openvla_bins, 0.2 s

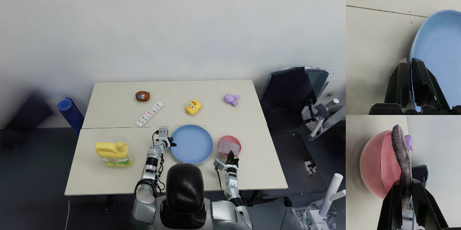R 316 209 1083, 18 -67 72, 18 -70 -70, 11. L -10 142 1183, 38 -19 90, 92 -6 -40, 4. Camera 1098, 1 -55 -84

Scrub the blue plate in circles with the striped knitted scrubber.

128 128 128 128 128 128 0 128 128 128 129 128 128 0
